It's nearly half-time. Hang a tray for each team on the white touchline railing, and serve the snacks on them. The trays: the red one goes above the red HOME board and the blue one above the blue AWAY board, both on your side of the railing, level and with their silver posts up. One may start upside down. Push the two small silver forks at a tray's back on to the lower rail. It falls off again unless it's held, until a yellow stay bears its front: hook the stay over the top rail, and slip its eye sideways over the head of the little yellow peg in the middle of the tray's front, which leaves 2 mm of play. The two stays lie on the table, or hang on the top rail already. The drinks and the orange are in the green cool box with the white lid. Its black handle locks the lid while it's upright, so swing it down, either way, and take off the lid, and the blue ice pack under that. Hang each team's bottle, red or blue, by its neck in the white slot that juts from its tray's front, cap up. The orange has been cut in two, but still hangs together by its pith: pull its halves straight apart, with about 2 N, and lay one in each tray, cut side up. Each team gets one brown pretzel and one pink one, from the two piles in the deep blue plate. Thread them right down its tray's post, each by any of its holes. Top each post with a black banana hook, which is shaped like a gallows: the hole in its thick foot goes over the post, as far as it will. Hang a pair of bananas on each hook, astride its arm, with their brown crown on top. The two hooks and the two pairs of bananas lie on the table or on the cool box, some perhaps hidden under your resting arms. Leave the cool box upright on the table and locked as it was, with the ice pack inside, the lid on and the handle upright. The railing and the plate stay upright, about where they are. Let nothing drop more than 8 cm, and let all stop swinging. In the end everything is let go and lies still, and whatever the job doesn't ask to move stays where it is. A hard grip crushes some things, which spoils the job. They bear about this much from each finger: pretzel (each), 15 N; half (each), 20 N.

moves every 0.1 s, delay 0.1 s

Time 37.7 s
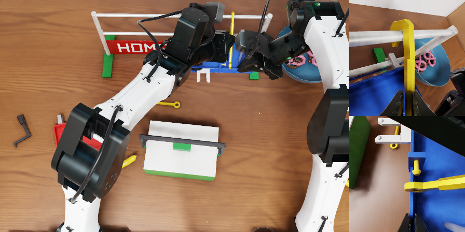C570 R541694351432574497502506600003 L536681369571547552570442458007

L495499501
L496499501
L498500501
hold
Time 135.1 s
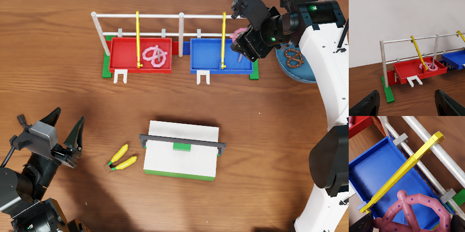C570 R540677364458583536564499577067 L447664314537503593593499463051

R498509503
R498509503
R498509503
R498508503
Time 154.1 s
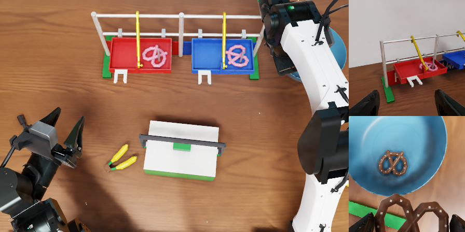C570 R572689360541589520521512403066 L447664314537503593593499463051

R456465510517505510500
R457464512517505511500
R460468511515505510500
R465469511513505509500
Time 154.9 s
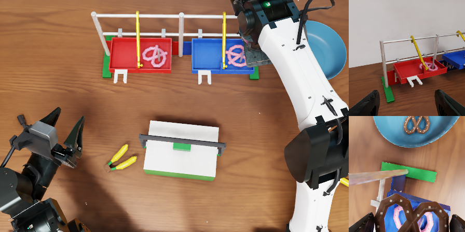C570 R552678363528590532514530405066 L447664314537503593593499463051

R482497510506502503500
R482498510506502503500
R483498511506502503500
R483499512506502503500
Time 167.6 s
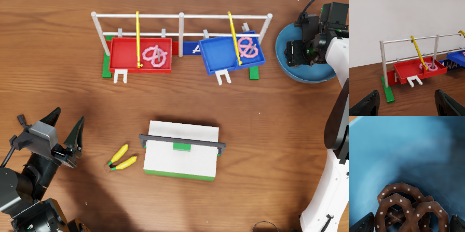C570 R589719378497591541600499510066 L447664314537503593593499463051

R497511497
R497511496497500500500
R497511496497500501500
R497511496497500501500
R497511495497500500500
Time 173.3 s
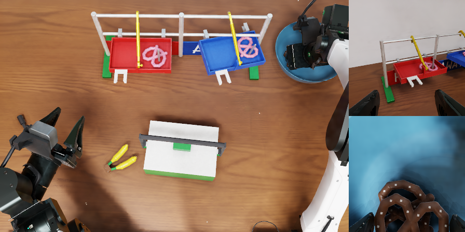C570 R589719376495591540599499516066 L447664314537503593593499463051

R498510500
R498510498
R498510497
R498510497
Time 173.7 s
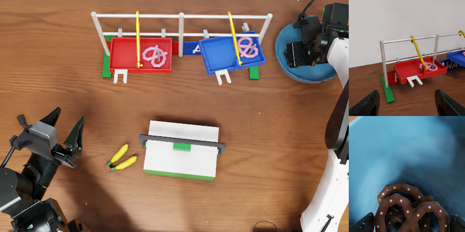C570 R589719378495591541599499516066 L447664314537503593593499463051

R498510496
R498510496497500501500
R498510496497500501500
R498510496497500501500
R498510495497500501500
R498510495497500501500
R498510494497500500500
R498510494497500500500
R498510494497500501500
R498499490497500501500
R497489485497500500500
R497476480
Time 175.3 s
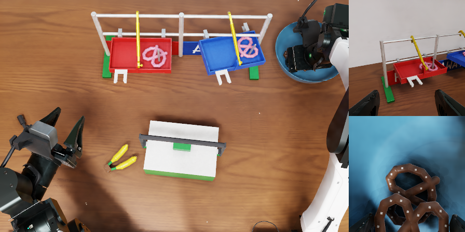C570 R588717371493593535599501516066 L447664314537503593593499463051

R502473497505500499500
R503473498505500499500
R503473498505500499500
R503472499505500499500
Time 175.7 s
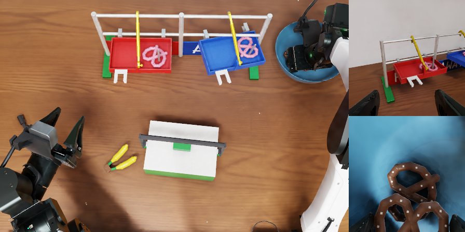C570 R588717371493594534599501516066 L447664314537503593593499463051

R502474500505500499500
R501482500504500499500
R500492499
hold
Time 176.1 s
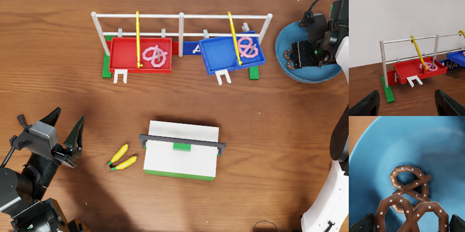C570 R588710371494592539599500515066 L447664314537503593593499463051

R500502500
hold
hold
R498511506500498500500
R496519510500497500500
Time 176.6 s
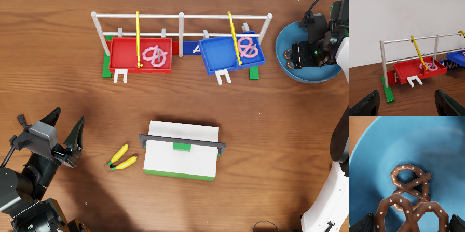C570 R588710371494592539599500516066 L447664314537503593593500463051

R495522510499497500500
R494529509497497501500
R494530510497498501500
R495523510
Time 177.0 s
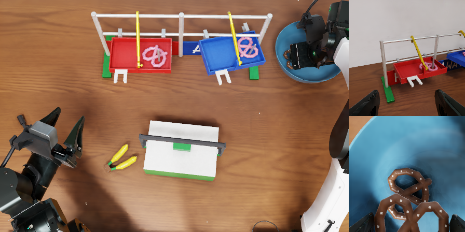C570 R589713372494592539599499517066 L447664314537503593593500463051

R496517511
R496514512
R496513511
R498514511
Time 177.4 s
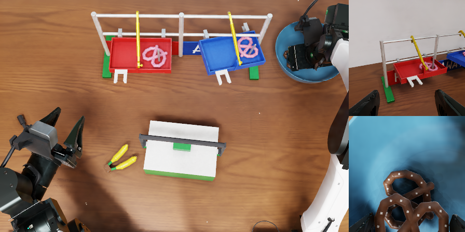C570 R589717373493592538598500517066 L447664314537503593593500463051

R499514511
R500513511
R500514510
R499514510
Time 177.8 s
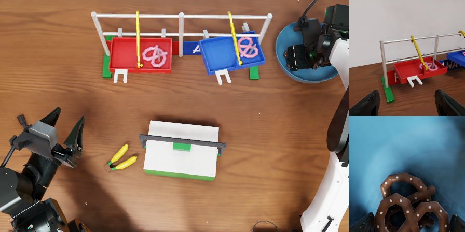C570 R589719374493592538598500518066 L447664314537503593593500463051

R498512510
R498511508
R498511507
R498511507
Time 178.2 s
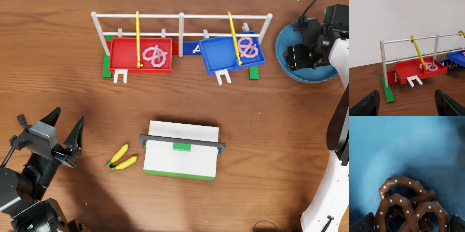C570 R589719375493592538598500518066 L447664314537503593593499463051

R498511507
R498511504
R498510500
R498510498
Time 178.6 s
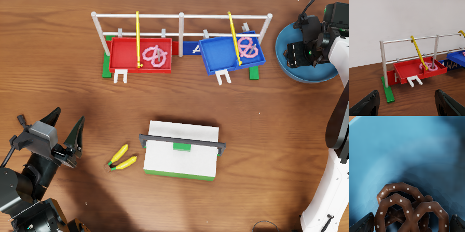C570 R589719377493591540598499518066 L447664314537503593593499463051

R499510497
R499510497
R499510496
R499510496
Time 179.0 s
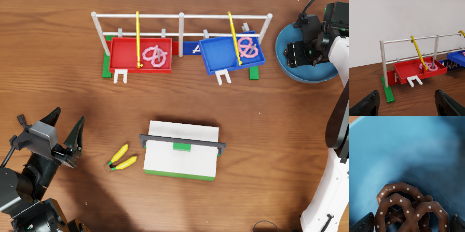C570 R589719378493591540598499518066 L447664314537503593593499463051

R499495500500501500500 L504495506498502498500
R498481504502500500500 L508490512495503495500
R498472507503500499500 L509486516494503494500
R498458508504502500500 L506482522491499492500
R497448507504504501500 L504484527488496489500
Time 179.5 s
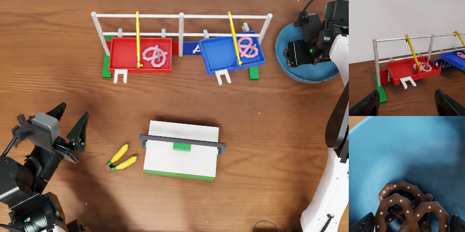C570 R589717378493592539598500518066 L450663317541508591591492460051

R496445503503509503500 L504487533485493488500
R495443502503514505500 L505489535483491488500
R495443500504519506500 L507492537482490489500
R495442500505522507500 L509493538482489491500
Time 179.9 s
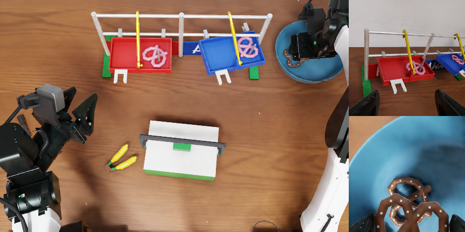C570 R588711376492593535599505511066 L454661327542521588590474464051

R496441500505524507500 L513496538482488493500
R497441500505524506500 L516498537483487494500
R499448501506519504500 L509497527489488496500
R499450500506518503500 L511497525490488498500
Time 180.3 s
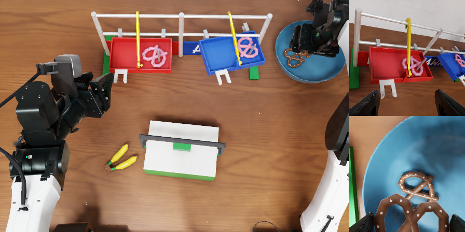C570 R587703376491594533599513491066 L461664338538539584589461477051

R499451497505518503500 L517500526488489499500
R499452497505517503500 L519500525489490499500
R499450498506517502500 L521502524490489501500
R498450498506517502500 L525504522491489502500
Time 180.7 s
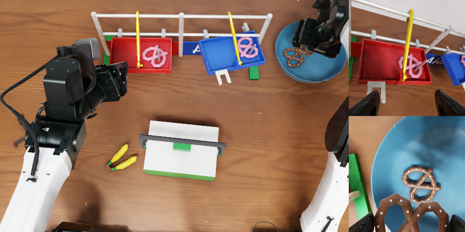C570 R586699374491594532595517475066 L469667344533551579590458490051

R498450497506518502500 L528505523491489503500
R498451496506518503500 L528508519491487505500
R499451495506518503500 L529507517492487507500
R499451495506518503500 L531507516493487507500
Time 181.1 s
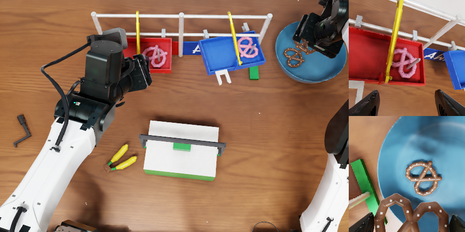C570 R585694373492595531590520461066 L480672349525564573593462501051

R500455497507514501500 L518502514497488505500
R499455496507514501500 L518503511499489506500
R499455494506515501500 L523504508499489508500
R499453492505516502500 L534508507499490509500
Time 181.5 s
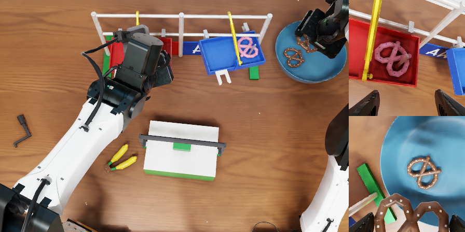C570 R585691372492595531583523449066 L490676351515571569595470510051

R499455495507513500500 L522505507500491507500
R499455495507513500500 L520503505502490507500
R499455493506515501500 L524502503503491509500
R499454491506517502500 L535505500504492510500
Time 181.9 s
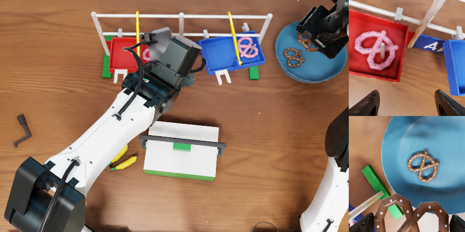C570 R584687370493595530575525438066 L501680351503574567597481516051

R500454490506519502500 L536508497505491512500
R499455488505520502500 L533507495507490513500
R499457488504519502500 L529503496509490512500
R500461491505515501500 L529501494512491512500
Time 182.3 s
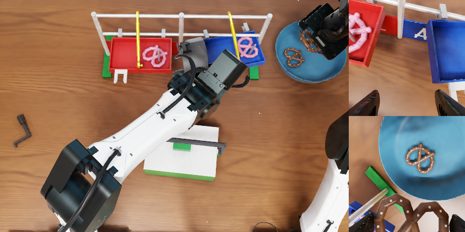C570 R584682368494596528562525426066 L515686347491573567598495519051

R501465495506510499500 L529500492514491512500
R501469495506507498500 L525499492513492511500
R501469496506505497500 L522498493514494509500
R501470495506504497500 L518495496514495507500
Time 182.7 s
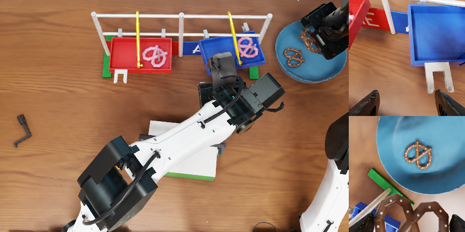C570 R584681367494596528557526422066 L524688342481567572598504522051

R501470496507503497500 L517495496513496506500
R501473497506502497500 L515496496511497506500
R501481497504501498500 L510496497509497504500
R500493499 L508497500508497504500
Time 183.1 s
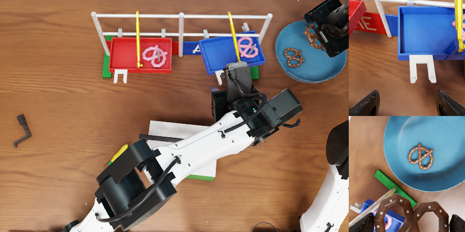C570 R584674367497594533556529422066 L530689340476559577597508524051

R500502499 L508498502507498503500
R500504499 L509500502507499503500
R500503499 L509502501506500503500
R499503500 L510502501507500503500
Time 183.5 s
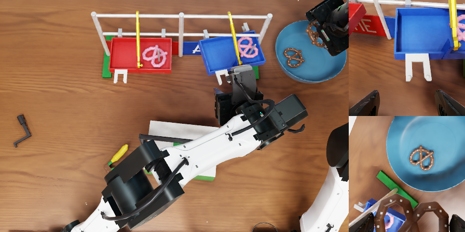C570 R584673367498594534556529422066 L531689339474555579596510525051

R500503500 L511501502506500503500
R500503500 L509500502506500503500
R500503500 L506498502505499502500
R500503500 L504497501504499502500
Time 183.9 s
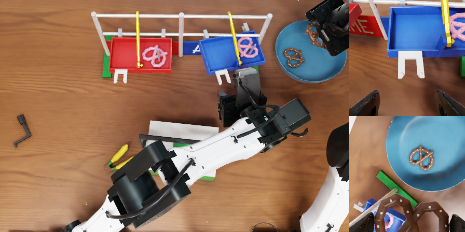C570 R584673367498594534556529422066 L533691339474553581596510524051

R500503500 L504497501504499501500
R500503500 L503498501503499501500
R500503500 L503498500503500501500
R500503500 L502499500
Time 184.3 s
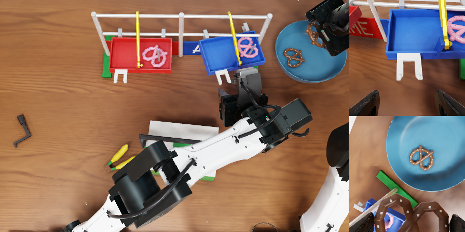C570 R584673367498594534556529422066 L534690340474551582596510525051

R500503500
R499503500
R500503500
R500503500
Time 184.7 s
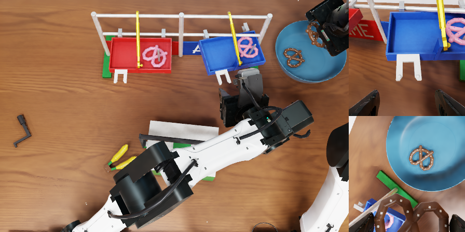C570 R584673367498594534556529422066 L534690340473549583596510525051

R500502500
R500503500
R500502500
R500502500
R500502500
R500502500
R500502500
R500502500
R500502500
R500502500
R500502500
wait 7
L495506509500499501500
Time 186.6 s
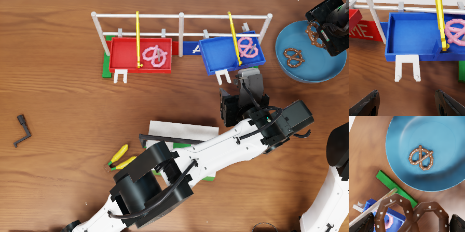C570 R584673367498594533556529422066 L534690340473549583596510525051

L491510517500498501500
L490510515
L488512515499498503500
L490511515
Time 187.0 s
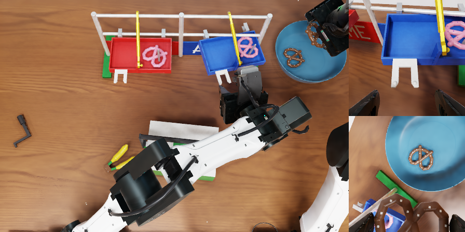C570 R584673366498594533556529422066 L534691343474549583596509525051

L491512516
L490512516
L490511512498499503500
L492510510498500502500
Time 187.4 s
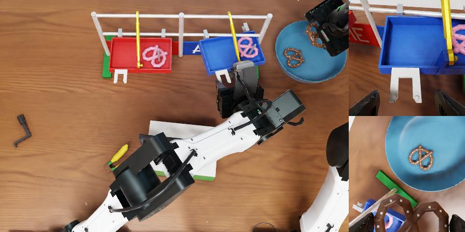C570 R584673366498594533556529422066 L533693347473548584596509526051

L493509509
L493509510
L492508510
L493508510
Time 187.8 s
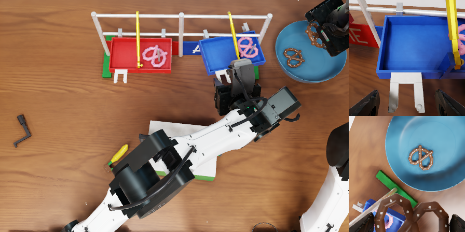C570 R584673366498594533556529422066 L532695349473548584596509526051

L493509509
L494509507
L495507505
L495506503
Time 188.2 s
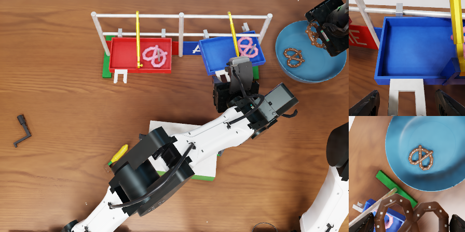C570 R584673366498594533556529422066 L531696351473548584596510525051

L496505503
L495505503
L496504504
L496504503
L498503502
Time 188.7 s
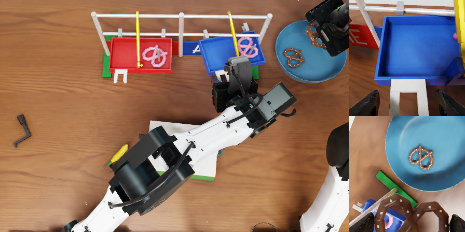C570 R584673366498594533556529422066 L530697352473548583596510526051

hold
hold
hold
hold
L500499500500500500460
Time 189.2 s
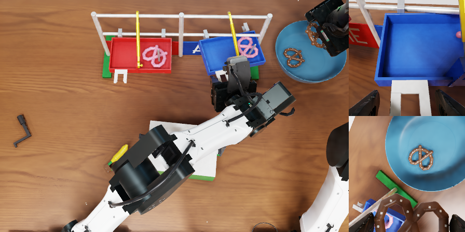C570 R584673366498594533556529422066 L530697352472549583596511526051

L500499500500500500460
L500499500500500500470
L500499500500500500469
L500499500500500500469
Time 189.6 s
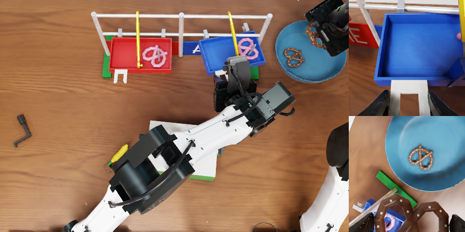C570 R584673366498594533556529422066 L530697352472549583596510526032

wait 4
L500498501498500501490
L500498501497500502490
L501495502495500502490
L501495501494500502490
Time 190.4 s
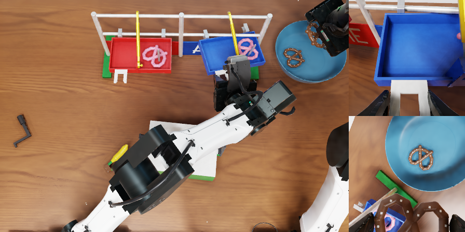C570 R584673366498594533556529422066 L530697352472550582596512525032

L498494501495503501490
L494495500495505501490
L490495498494508502490
L488493497492511501490
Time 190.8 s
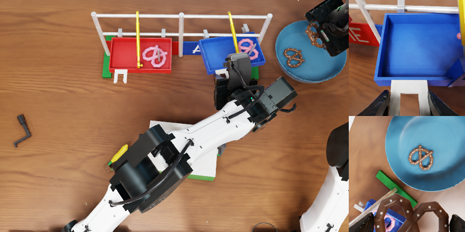C570 R584673366498594533556529422066 L530696352473553580596513524032

L487492497491512501490
L487492498491512501490
L487492498491512501490
L487492498492512501490
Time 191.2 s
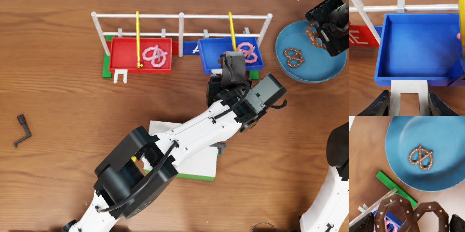C570 R584673366498594533556529422066 L527694351481559579598514514032

L487493499492512501490
L487493499492512501490
L487492499492512502490
L487493500492512502490
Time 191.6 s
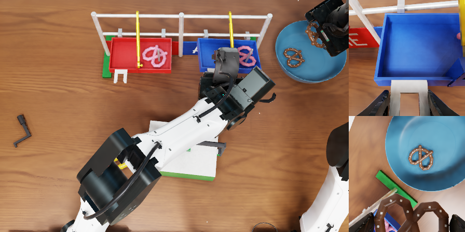C570 R584673366498594533556529422066 L524692351489564576599514503032

L487493500492512502490
L487493501492513502490
L487493501493513503490
L487493501493514504490
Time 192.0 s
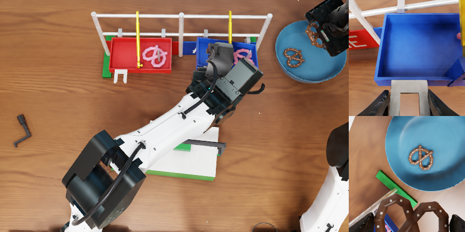C570 R584673366498594533556529422066 L521690351497570571599513491032

L487496501496511501490
L488498501499508498490
L488501500500506495490
L487501500500504493490
